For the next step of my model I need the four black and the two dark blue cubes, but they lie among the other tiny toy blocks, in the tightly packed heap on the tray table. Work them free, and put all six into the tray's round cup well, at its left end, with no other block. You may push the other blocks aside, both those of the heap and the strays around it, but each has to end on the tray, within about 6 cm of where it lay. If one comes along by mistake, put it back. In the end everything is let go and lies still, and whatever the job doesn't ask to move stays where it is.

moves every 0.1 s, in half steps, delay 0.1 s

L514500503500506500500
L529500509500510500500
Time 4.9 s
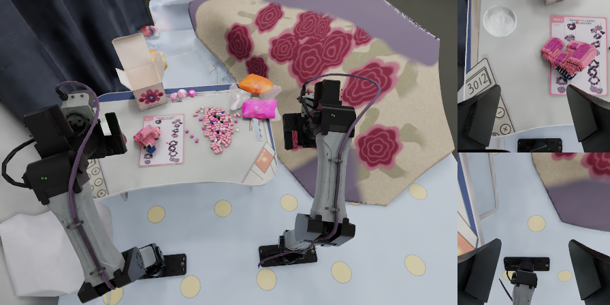C560 R555670354496589545600501506087 L418642343494557582600497509087

L558502518502520502500
L582504527502526502500
L609504536506530501500
L624496545512530501500
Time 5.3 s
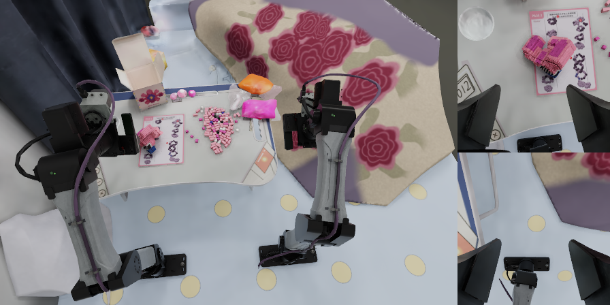C560 R555670354496589545600501506087 L429645345505560580600497496087

L633496552514526499500
L631492554516522498500
L628498562514516498500
L628506568510512497500
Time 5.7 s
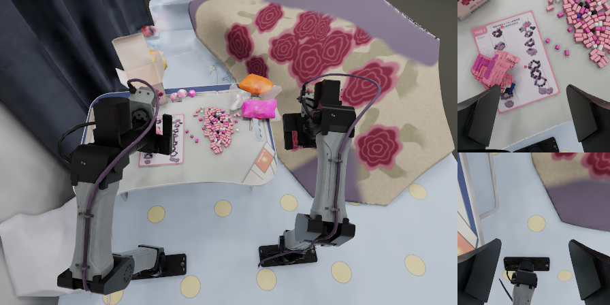C560 R555670354496589545600501506087 L456648351524559577596498471087

L618514567508508497500
L608514562507506495500
L585510551507502495500
L574508546507502495500
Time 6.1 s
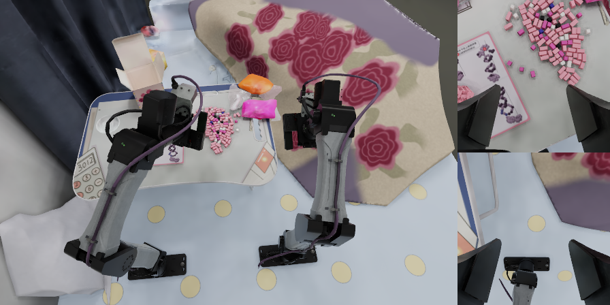C560 R555670354496589545600501506087 L474653357530561574593499463087

L555502536507500495500
L543496531507500495500
L526488523509498495500
L516482518509498495500
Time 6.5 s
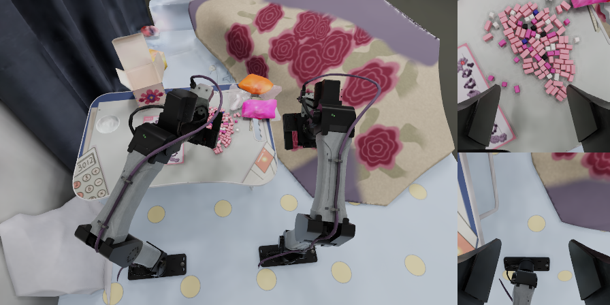C560 R555670354496589545600501506087 L482658361531563571592499461087

L510476515511498495500
L510476515509498495500
L511478513509498495500
L511476513509498495500
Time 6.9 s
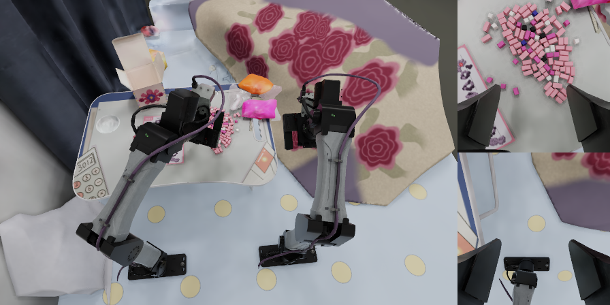C560 R555670354496589545600501506087 L482658361531563572592499461087

L509478511509500495500
L507480509507500495500
L504488504
L502494502
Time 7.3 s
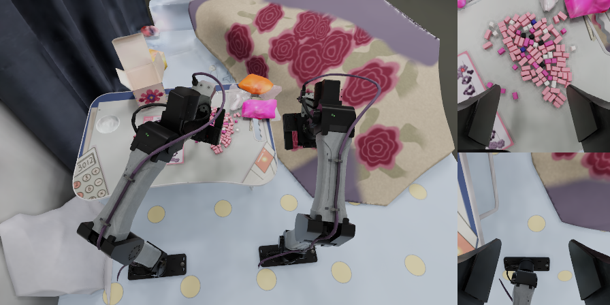C560 R555670354496589545600501506087 L483656363532559574592499461087

hold
hold
hold
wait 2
L503500510500500500460
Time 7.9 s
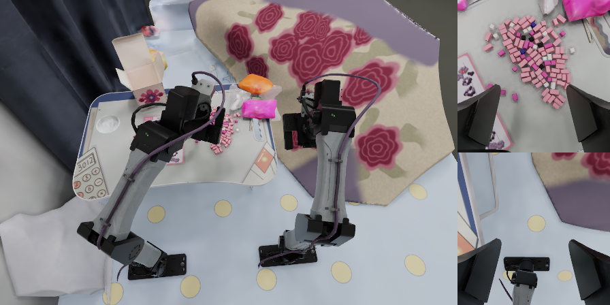C560 R555670354496589545600501506087 L483655363532559574592498462087

L508500521500500500460
L517502544502504500469
L524502559502508498492
L534508582504518498500
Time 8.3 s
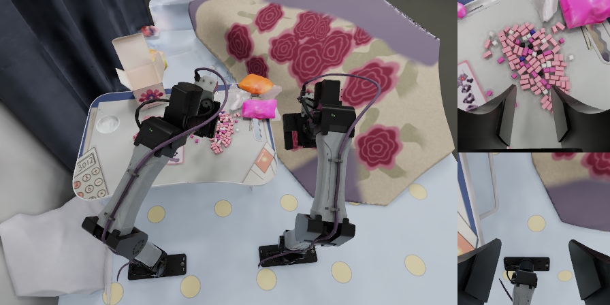C560 R555670354496589545600501506087 L486655367532559574592498461043

L538510597508526497500
L536522594508530499500
L536530582506532501500
L530534558504530502500
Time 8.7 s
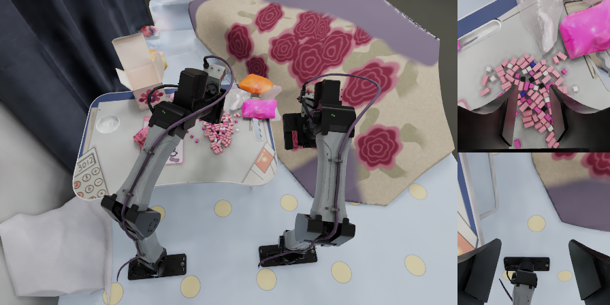C560 R555670354496589545600501506087 L491660384540558572589497454041

L524534539502526502500
L516530520502520504500
L509526513500516504500
L503520506500512504500
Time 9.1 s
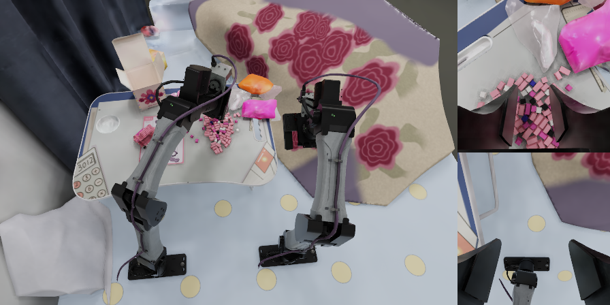C560 R555670354496589545600501506087 L494664388545558568585497447041

L502522504498508504500
L498520504498506504500
L498520504498506504500
L498520504498506504500
L498520504498506504500
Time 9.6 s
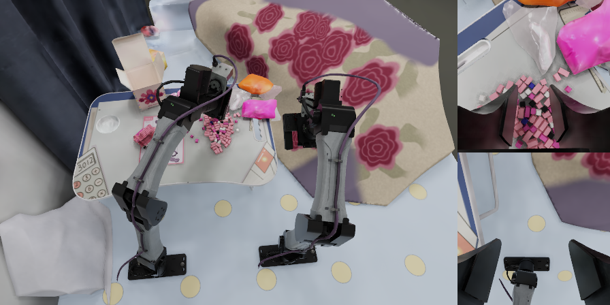C560 R555670354496589545600501506087 L495664388546557568584498445041

L498520502498504504500
L498520502
L500514500
L500504500
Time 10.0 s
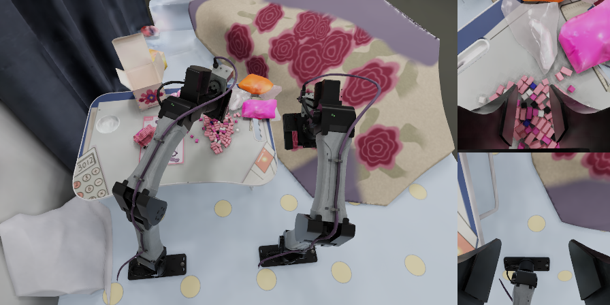C560 R555670354496589545600501506087 L495666389546558567583499444041

hold
hold
hold
L500500500500500500471
L500500502500500498471
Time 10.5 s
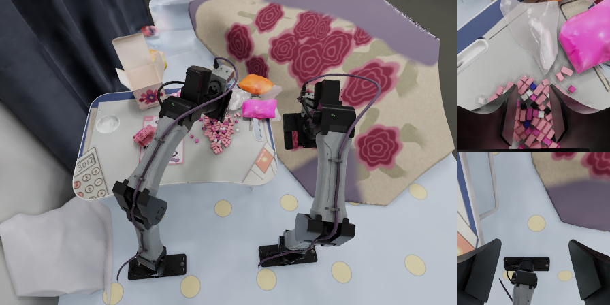C560 R555670354496589545600501506087 L495667389546559566582499443035

L500504502498500500483
L500508500
L500514498496500502500
L500520496494500501500
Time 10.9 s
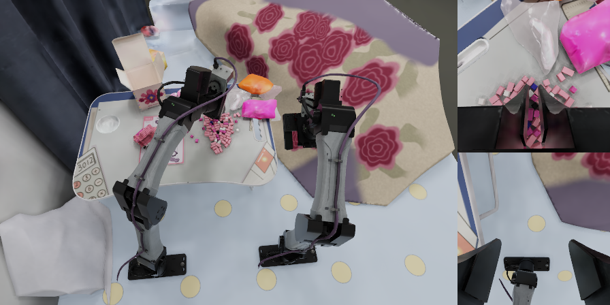C560 R555670354496589545600501506087 L495667389546559566582498444012

L498524496494500501500
L499526494492500503500
L499522494494500503500
L497526490492500503500
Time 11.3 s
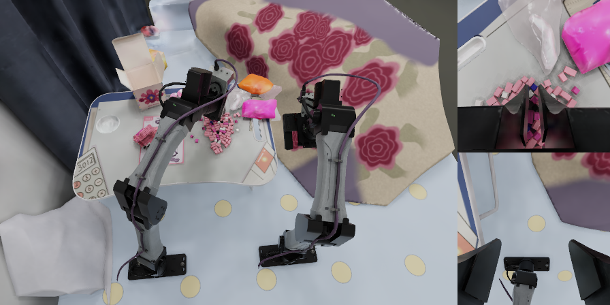C560 R555670354496589545600501506087 L495670389546560565582498443012

L497526490492500503500
L495526487489500505500
L492522483489500505500
L492518483489498505500
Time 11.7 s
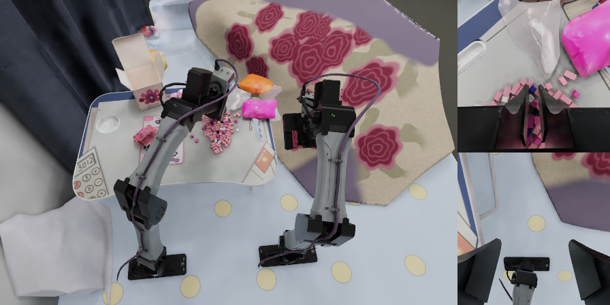C560 R555670354496589545600501506087 L495670390547558566582498443012

L492518483489498505500
L492518483489498505500
L492518483489498505500
L492518483489498505500
L492518483489498505528
L492518485489498505528
L494516483489500505518
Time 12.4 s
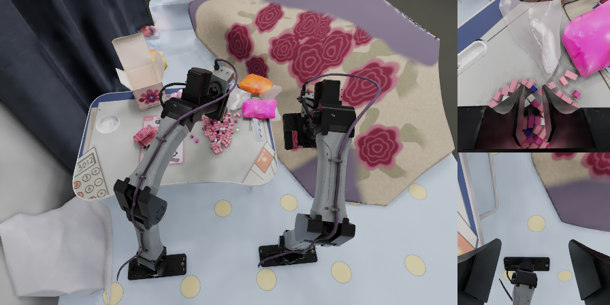C560 R555670354496589545600501506087 L495670391547558566582498443031

L496514485491500505500
L496514485492500503500
L495514487492500503500
L495500491496500502500
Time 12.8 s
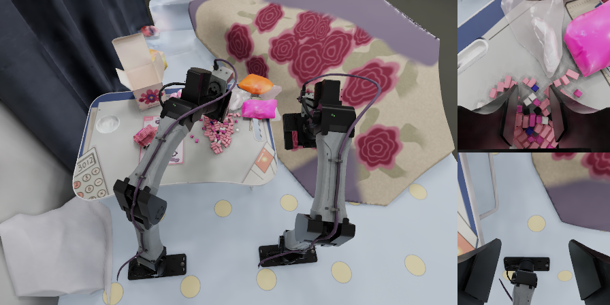C560 R555670354496589545600501506087 L495670390547559566583498444040

L497488492500500500500
L498478496
L502472502506500497500
L503472506508500497500
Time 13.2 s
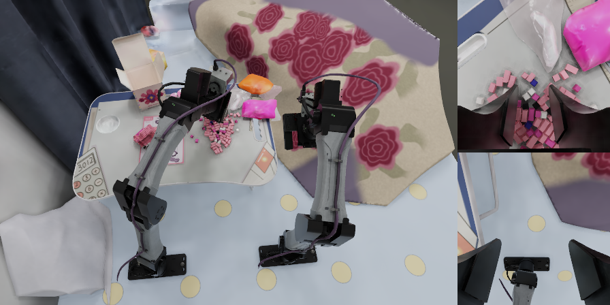C560 R555670354496589545600501506087 L493670387545563563583497444040

L506472515513500495500
L508470517513500495500
L508470519513500493500
L508470519515500494500
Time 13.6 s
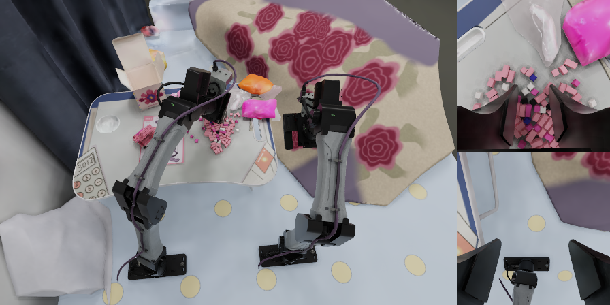C560 R555670354496589545600501506087 L493670387545563563583497444040

L508472521515500494500
L510472521515500494500
L508472521515500494500
L508472521515500494500
L508474519513500493500
L508474519513500495500
